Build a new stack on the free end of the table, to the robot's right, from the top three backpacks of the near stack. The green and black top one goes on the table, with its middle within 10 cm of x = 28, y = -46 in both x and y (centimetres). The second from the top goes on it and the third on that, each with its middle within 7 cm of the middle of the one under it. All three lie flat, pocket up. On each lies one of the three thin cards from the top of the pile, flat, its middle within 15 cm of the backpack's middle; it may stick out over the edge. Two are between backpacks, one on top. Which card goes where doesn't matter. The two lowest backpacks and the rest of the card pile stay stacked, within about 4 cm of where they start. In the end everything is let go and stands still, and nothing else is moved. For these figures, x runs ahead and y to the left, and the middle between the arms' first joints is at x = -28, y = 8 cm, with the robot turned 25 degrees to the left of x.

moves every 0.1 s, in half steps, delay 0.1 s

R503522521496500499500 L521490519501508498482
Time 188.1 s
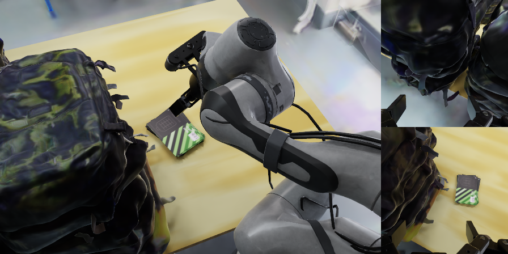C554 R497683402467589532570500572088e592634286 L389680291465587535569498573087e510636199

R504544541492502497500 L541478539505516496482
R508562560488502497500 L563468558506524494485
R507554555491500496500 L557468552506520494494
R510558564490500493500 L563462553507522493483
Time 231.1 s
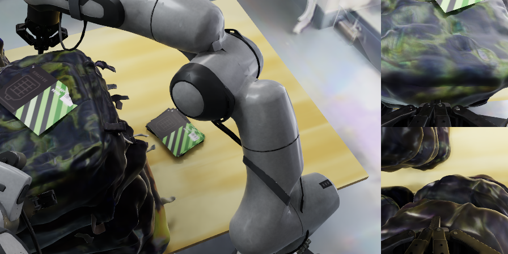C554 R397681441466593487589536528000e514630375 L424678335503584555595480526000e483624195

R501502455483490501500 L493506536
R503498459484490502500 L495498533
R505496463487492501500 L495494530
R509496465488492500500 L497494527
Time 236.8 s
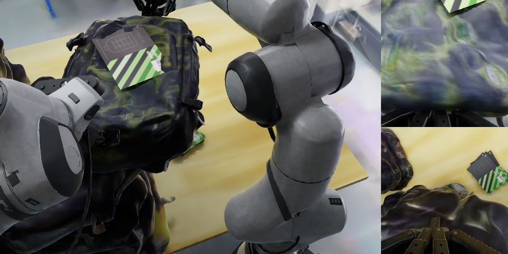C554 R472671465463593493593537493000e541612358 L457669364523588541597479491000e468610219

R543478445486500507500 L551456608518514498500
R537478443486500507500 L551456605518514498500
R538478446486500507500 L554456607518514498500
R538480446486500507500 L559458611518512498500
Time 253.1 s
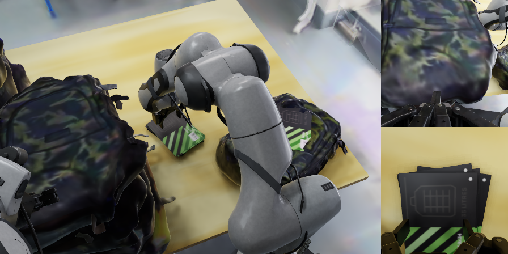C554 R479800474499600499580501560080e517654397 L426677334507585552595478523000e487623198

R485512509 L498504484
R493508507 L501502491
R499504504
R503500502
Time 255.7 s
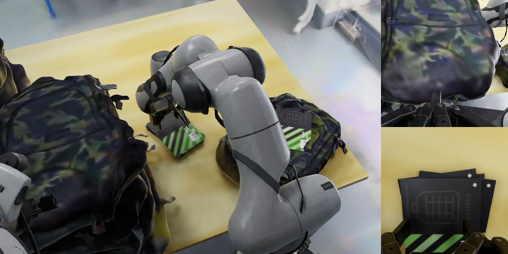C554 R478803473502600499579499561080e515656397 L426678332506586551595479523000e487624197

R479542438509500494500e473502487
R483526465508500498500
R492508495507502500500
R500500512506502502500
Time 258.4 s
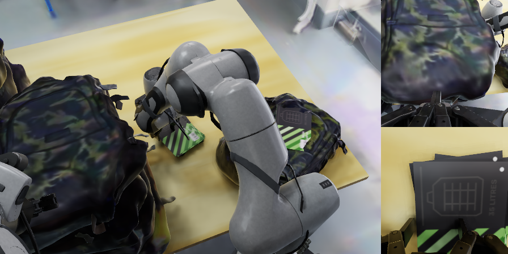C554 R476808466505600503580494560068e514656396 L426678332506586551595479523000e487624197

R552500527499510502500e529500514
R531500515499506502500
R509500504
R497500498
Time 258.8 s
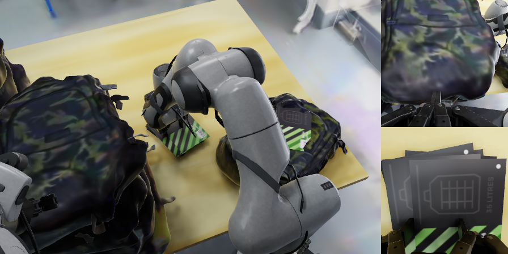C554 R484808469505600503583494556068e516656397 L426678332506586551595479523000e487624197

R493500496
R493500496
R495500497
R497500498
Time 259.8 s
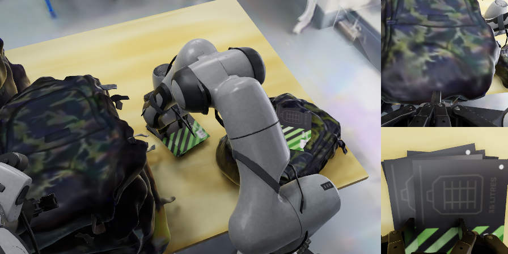C554 R483808469505600503582494556068e517656398 L426678332506586551595479523000e487624197

R515456510490500515491
R531458515481500528491
R551464521474500540493
R566470527471502543500
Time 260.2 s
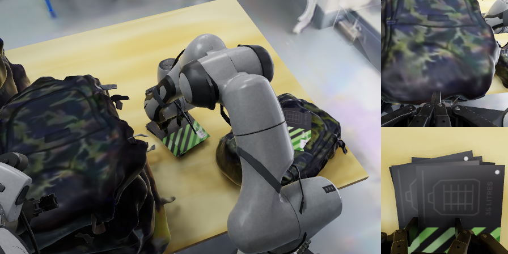C554 R484803471494600498582506557058e526654400 L426678332506586551595479523000e487624197

R564474530469502547492
R550478530469500547492
R533484534468500548491
R526492536469500551500
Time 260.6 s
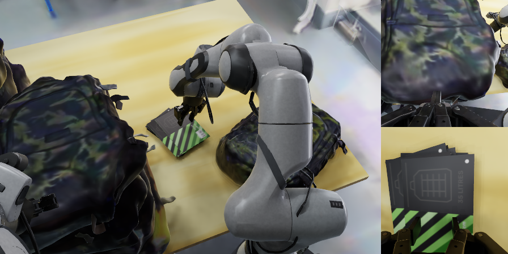C554 R497798475472595484578532553050e547656405 L426678332506586551595479523000e487624197

R524498540469500551492
R526500544470500552492
R529502548470500552492
R529502548470502552500
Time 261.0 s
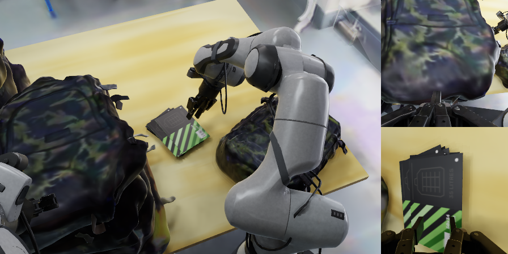C554 R504795479448580470566560546042e562667408 L426678332506586551595479523000e487624197

R516506541476502540500
R509524537486502524500
R500536529491500513500
R492534519494498506500
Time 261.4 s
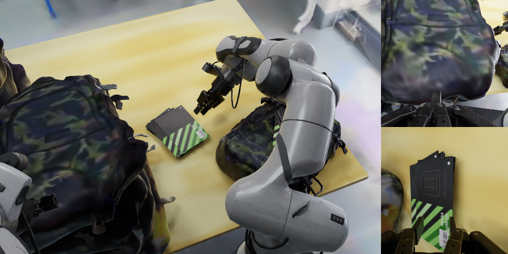C554 R508796483438571466558570541042e567677409 L426678332506586551595479523000e487624197

R488532511495498504500
R491532506
R493532503
R496532499
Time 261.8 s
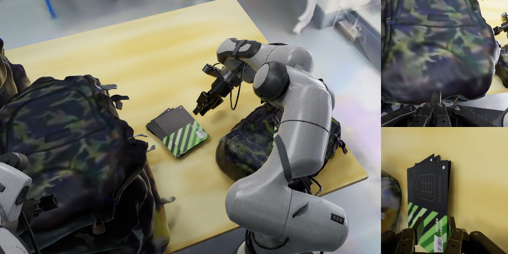C554 R507799484437570466557571541042e566683410 L426678332506586551595479523000e487624196

R496532499
R497532498
R497530498
R498526499
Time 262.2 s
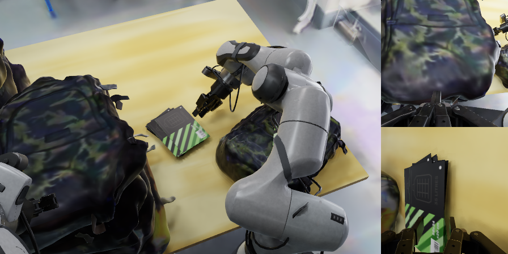C554 R506802484436569466556572541042e566685410 L426678332506586551595479523000e487624196

R500520500
R502516501
R503514499
R501514498495498497500
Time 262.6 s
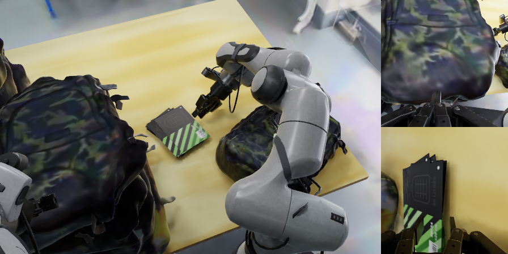C554 R506803484436569466556572541042e565686410 L426678332506586551595479523000e487624196

R501514498495498497500
R503514499
R504512501
R505506503
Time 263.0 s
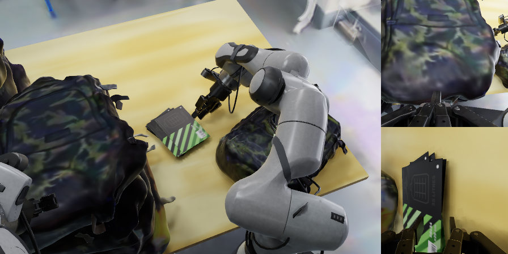C554 R506804483437569464556572541042e564688411 L426678332506586551595479523000e487624196

R505500503
R503496502
R502496501
hold
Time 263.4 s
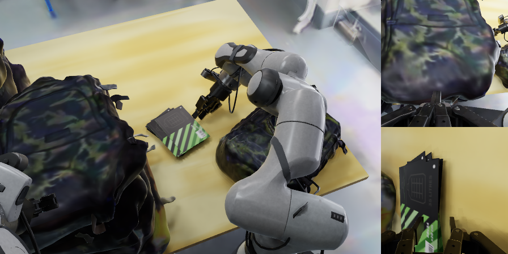C554 R506805484437569464557572541042e563689411 L426678332506586551595479523000e487624196

hold
hold
hold
hold
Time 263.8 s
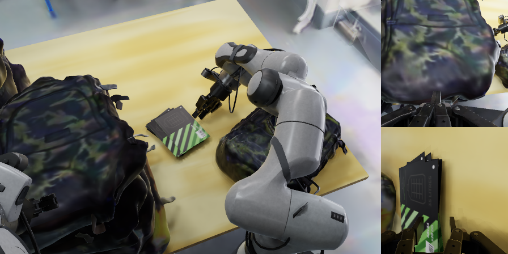C554 R506805484437569464557572540042e563689411 L426678332506586551595479523000e487624196

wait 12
R491506496
R480516494
R463516483
R449516476
R454514479
R463506483
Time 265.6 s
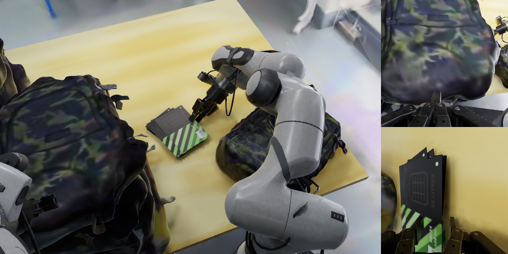C554 R501807480437568463556573539042e562689411 L426678332506586551595479523000e487624196

R480500494
R493496503
R497482508502504501500
R499470509
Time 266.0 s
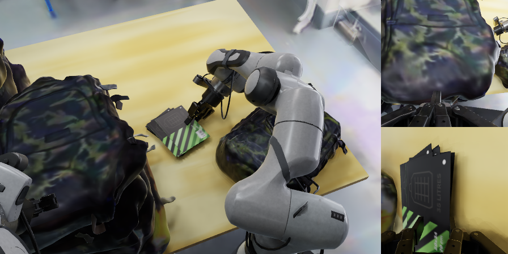C554 R498807478438569463556573540042e562687411 L426678332506586551595479523000e487624196

R500464507498504506486
R503462507496504509486
R501460503492502512474
R500460500490502515485
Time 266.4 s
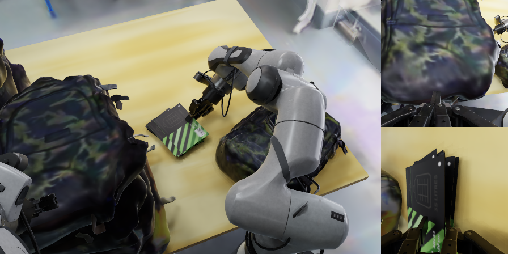C554 R499803479435567463555575538028e563686411 L426678332506586551595479523000e487624196

R493456500490502515472
R487454501492502516482
R479448498492502516486
R473444494493500514492
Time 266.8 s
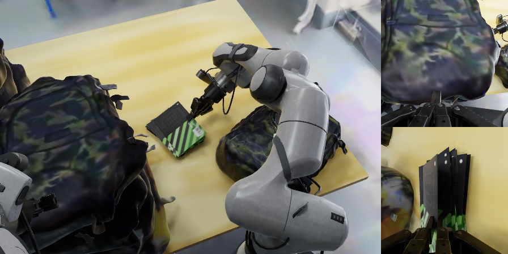C554 R497797477430559460549580534007e565685410 L426678332506586551595479523000e487624196

R481426497496500509494
R488410500498500503495
R496426502
R504448501
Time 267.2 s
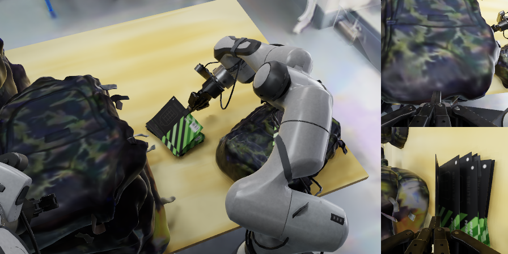C554 R494787478428556458546583532002e566681410 L426678332506586551595479523000e487624196

R505470496
R503488492
R502494494
R501496498
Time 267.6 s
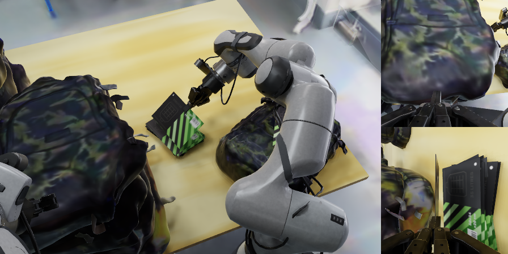C554 R495784477429556458547583532002e567677409 L426678332506586551595479523000e487624196

R501494503
R499494504
R498494503
R498496503
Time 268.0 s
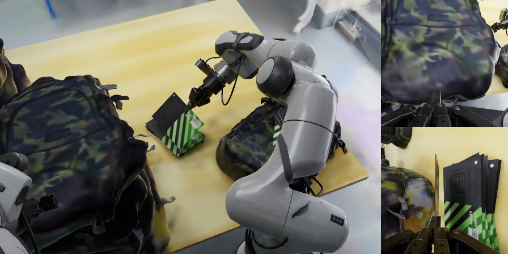C554 R495783477428556458546583532002e567677409 L426678332506586551595479523000e487624196

hold
hold
hold
hold
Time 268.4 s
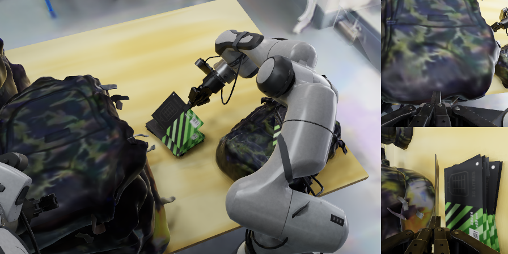C554 R495783477428556458546583532002e567676409 L426678332506586551595479523000e487624196

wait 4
R498456506
R496410514
R493366514
R492338512
R496330499500496500498
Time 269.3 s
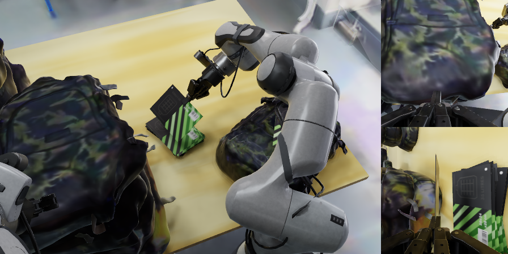C554 R493769480428556459546583532002e567670408 L426678332506586551595479523000e487624196

R498334489500492500498
R498342482499490502498
R497348479497490501498
R494350480497490501498
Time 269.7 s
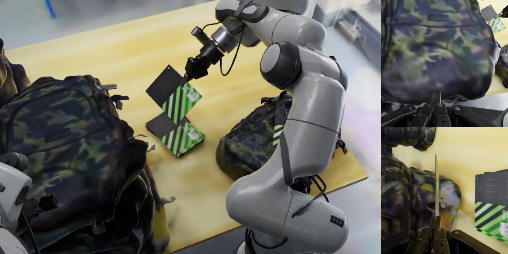C554 R492740479430555454544583534002e566656403 L426678332506586551595479523000e487624196

R495350482500490500498
R494348487500490500498
R497344491500490500498
R498342496501490503498
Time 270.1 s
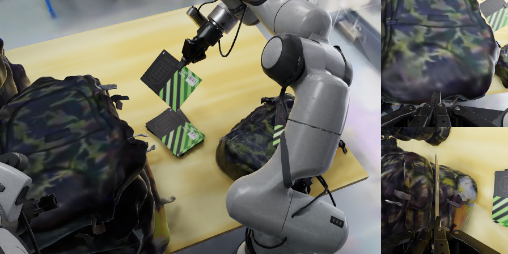C554 R490720476433555450542583536002e565649400 L426678332506586551595479523000e487624196

R497342501501490503498
R493346500501490503498
R487348498501490503498
R468358486501490503498
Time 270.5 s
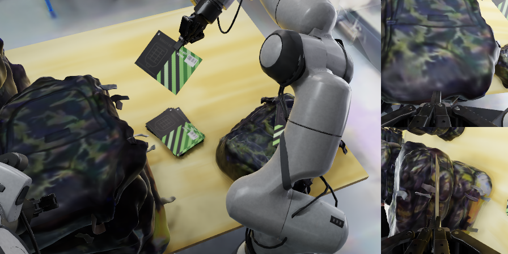C554 R488696473436555446539584538002e562643397 L426678332506586551595479523000e487624196

R451368473501490503498
R440402463501494503498
R438430457
R440454453
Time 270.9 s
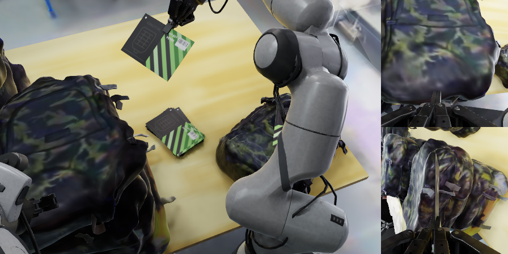C554 R479678467438554443536584540002e558639395 L426678332506586551595479523000e487624196

R460476466
R457492467
R449502464503508499498
R439504455503508499498
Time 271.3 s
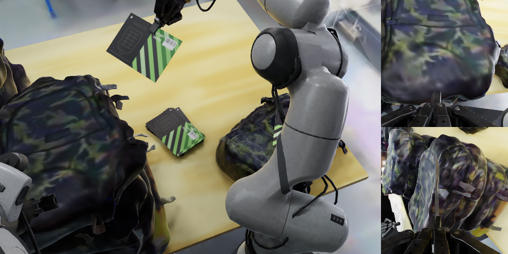C554 R471674459439553441535585540002e556634391 L426678332506586551595479523000e487624196

R452506464503506499498
R451506461504506498498
R449504462506508499498
R439504455504508501498
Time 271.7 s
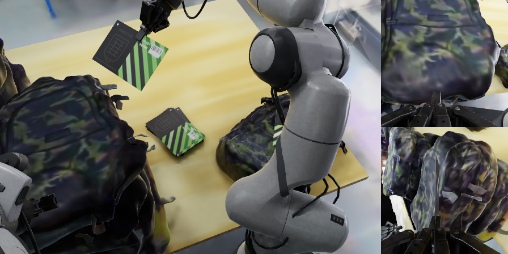C554 R461675450440553440535585539002e554629386 L426678332506586551595479523000e487624196

R453504466506508499498
R450506463506508499498
R446504462506508499498
R436504455506508502498
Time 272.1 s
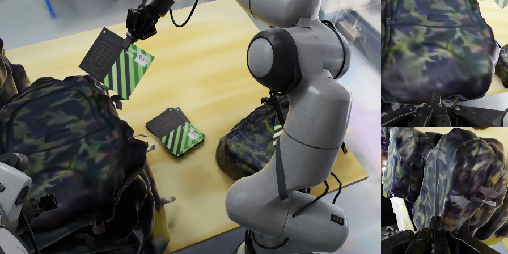C554 R453675444439553440536585539002e552625381 L426678332506586551595479523000e487624196

R450502467507506500498
R447504465507506500498
R443502463507506500498
R432500458507506500498
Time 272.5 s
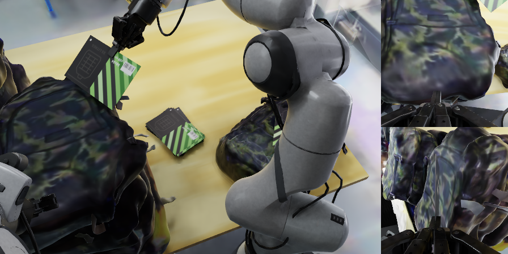C554 R445675436439553440536585539002e549622377 L426678332506586551595479523000e487624196

R446500469507506500498
R444500465507506500498
R440498463507508500498
R432498458506508502498
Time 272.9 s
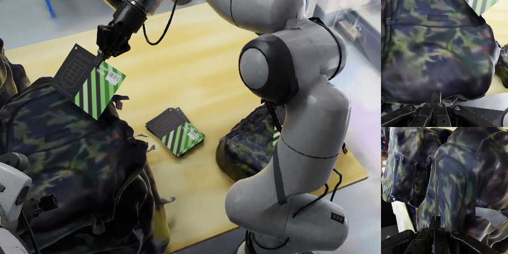C554 R436676428440553440536585539002e546619373 L426678332506586551595479523000e487624196

R444498468506506499498
R441502466506506499498
R439502465506506502498
R431504459506506502498
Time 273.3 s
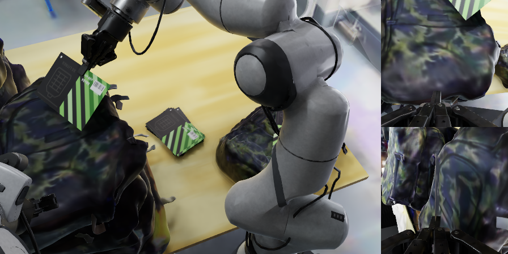C554 R427677420440553440536585539002e543618370 L426678332506586551595479523000e487624196

R446502469506506502498
R448518470506506502498
R451534473506506502498
R449548469506506502498
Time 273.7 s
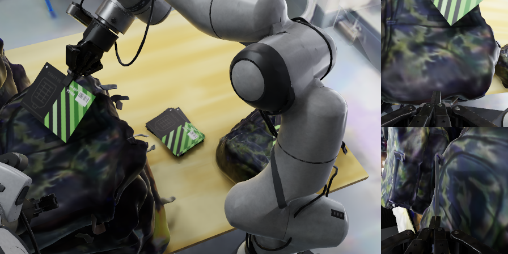C554 R419680413440553441537585539002e541617369 L426678332506586551595479523000e487624196

R458538477506506502498
R476534496507504504514
R492528516507504504506
R505536529509504504514
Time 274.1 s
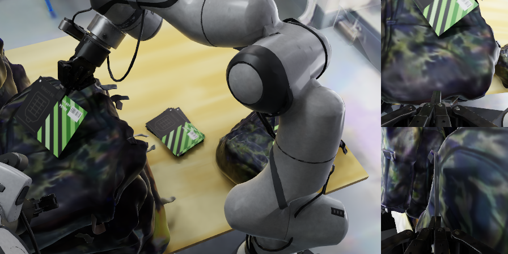C554 R415687408440554441539584538013e539617368 L426678332506586551595479523000e487624196

R507544533513502502500
R505544529514500500508
R501540524518498498500
R509528534516496498500
